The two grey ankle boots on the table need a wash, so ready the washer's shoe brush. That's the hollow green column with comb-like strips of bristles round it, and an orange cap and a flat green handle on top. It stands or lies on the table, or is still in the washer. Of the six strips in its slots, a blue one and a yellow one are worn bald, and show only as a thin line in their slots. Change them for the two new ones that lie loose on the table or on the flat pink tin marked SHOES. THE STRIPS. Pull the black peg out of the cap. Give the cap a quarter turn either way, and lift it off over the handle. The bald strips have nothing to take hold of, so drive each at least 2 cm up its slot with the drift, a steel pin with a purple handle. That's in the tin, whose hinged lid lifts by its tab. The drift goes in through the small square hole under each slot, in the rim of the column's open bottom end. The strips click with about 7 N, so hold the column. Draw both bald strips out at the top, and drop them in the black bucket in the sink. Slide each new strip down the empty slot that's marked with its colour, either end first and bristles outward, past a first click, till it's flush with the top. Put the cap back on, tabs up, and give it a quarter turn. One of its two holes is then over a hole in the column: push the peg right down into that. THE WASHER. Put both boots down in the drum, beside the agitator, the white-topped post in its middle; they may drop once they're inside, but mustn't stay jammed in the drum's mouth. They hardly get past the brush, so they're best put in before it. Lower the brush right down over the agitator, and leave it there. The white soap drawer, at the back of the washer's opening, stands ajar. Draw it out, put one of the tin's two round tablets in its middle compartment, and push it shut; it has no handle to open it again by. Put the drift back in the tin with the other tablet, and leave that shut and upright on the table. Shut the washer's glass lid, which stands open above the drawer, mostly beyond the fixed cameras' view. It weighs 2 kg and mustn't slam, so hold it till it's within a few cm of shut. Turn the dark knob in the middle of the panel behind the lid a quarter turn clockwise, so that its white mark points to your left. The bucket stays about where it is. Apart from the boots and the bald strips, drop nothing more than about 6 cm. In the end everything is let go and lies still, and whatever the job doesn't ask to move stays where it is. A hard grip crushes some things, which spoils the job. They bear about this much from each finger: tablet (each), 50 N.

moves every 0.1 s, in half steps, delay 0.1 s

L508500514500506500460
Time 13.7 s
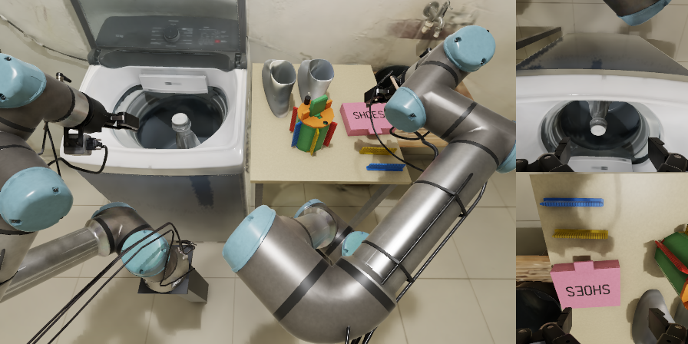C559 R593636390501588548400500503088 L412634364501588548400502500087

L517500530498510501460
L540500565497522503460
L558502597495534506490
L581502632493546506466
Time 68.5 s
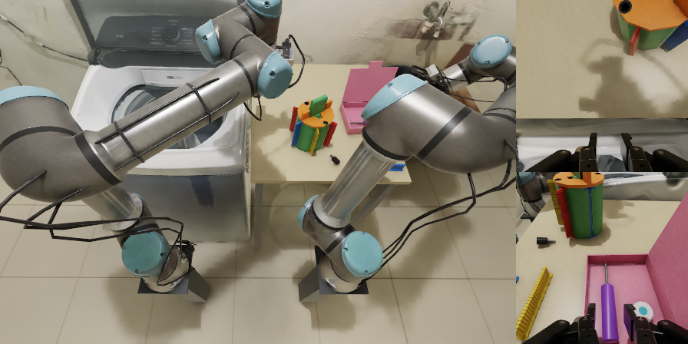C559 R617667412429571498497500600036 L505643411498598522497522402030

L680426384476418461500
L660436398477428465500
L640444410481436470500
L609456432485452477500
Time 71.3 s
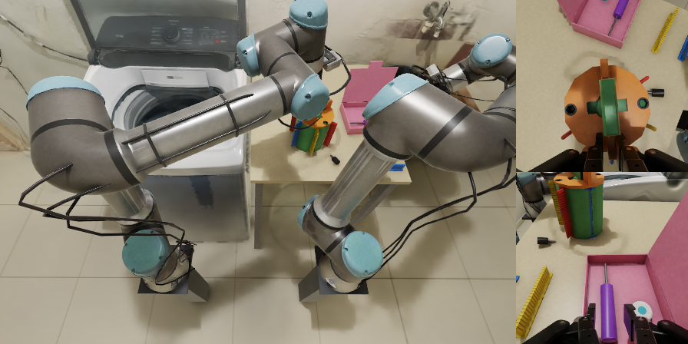C559 R617667413429570497496500600036 L539646391516598507540500408017

L492504538500602500500
L496500541500606500500
L502500541500608500500
L504500541500610500500
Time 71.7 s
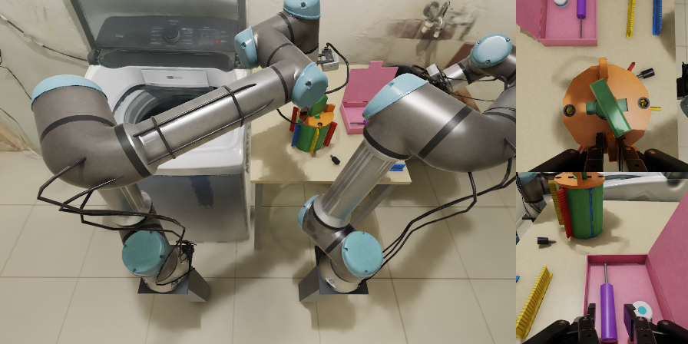C559 R617667413429570497496500600036 L538647395517599500500500400017

L510500539500610500500
L513500538500610500500
L519500536499608498500
L520500534499608498500
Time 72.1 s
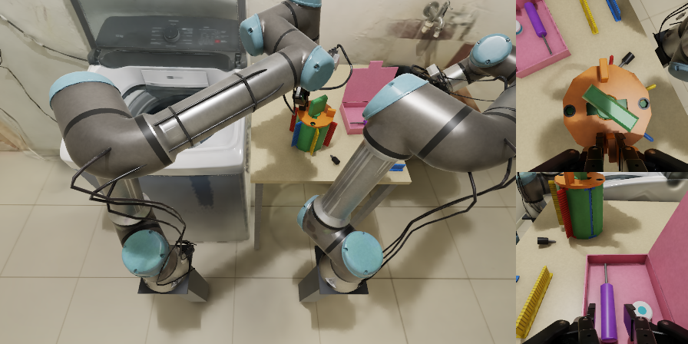C559 R617667413429570497496500600036 L539647400515599493455500411017

L521500529499596498500
L519500523500584500500
L516500518500564500500
L512500513500548500500
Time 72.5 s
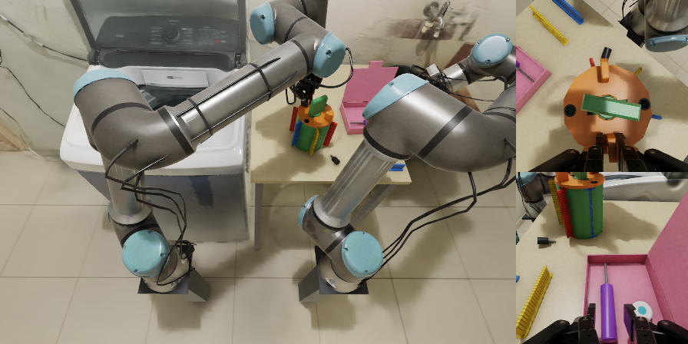C559 R617667413429570497496500600036 L542647403511598487423500436017

L509500508500532500483
L504500505500518500483
L501500504500510500483
hold
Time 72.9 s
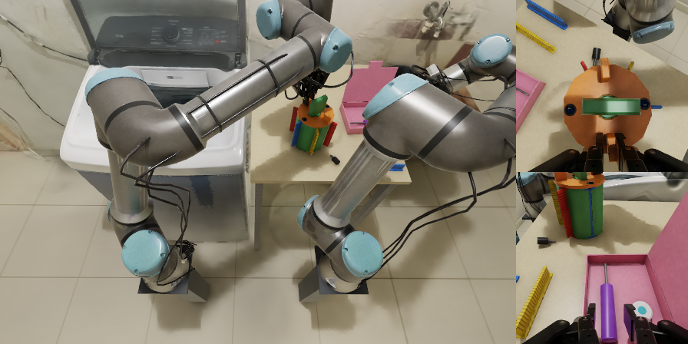C559 R617667413429570497496500600036 L543647404509598485414500449013

L501500502500502500490
L501500502500502500490
L501500502500500500490
hold
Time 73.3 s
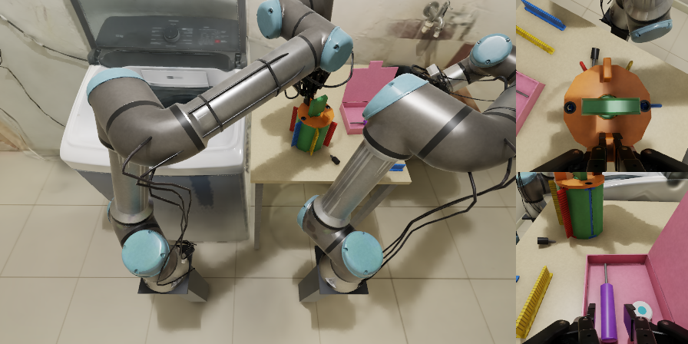C559 R617667413429570497496500600036 L543647404509598485413500451010

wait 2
L500486500
L500472500502500501490
L498452499
L498436499
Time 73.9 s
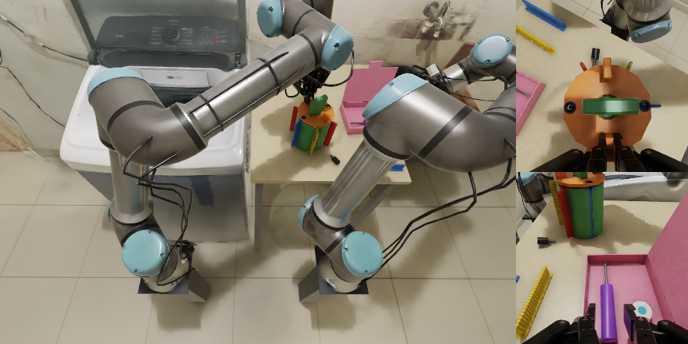C559 R617667413429570497496500600036 L543646405509599485413500451010

L499416498
L499400498
L491388490502490499490
L482382480502478499490
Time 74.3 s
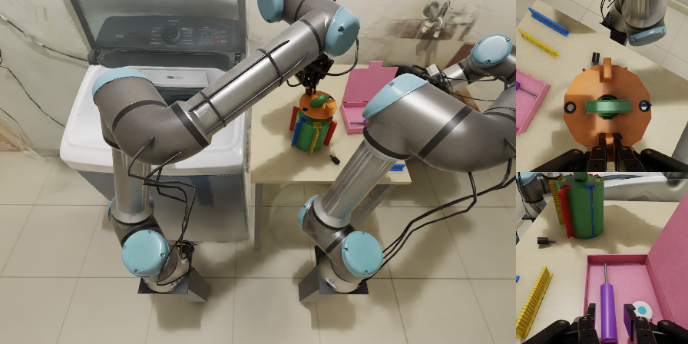C559 R617667413429570497496500600036 L543636405508599486413500451010

L447408449500444500490
L413438419500414500490
L382462391500390500490
L360482373500374500490
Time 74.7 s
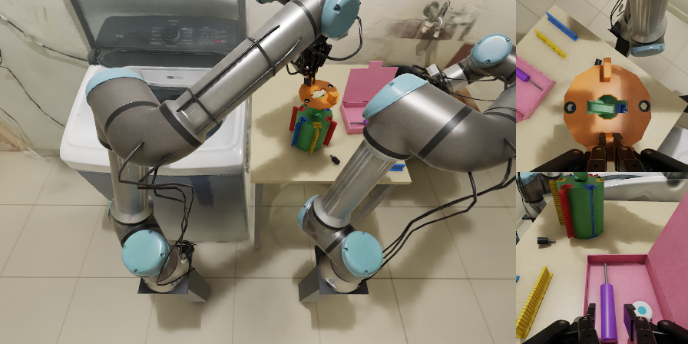C559 R617667413429570497496500600036 L537625400511599488425500434010

L349510364499366498490
L344534361499362498490
L360582375499376498490
L378624390499390498490
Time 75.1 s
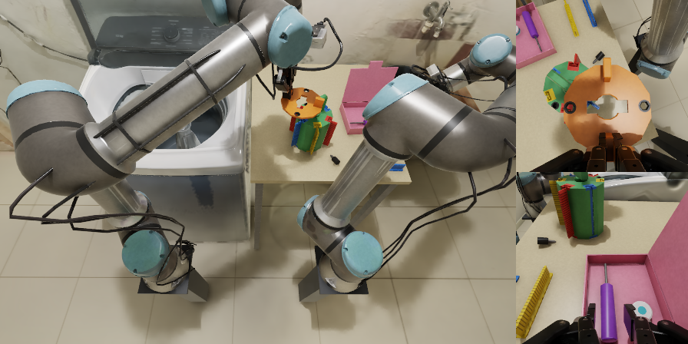C559 R617667413429570497496500600036 L523624386515599494463500407010

L406666417499416498490
L432694441500436500490
L452706458500452500490
L464708469500464500490
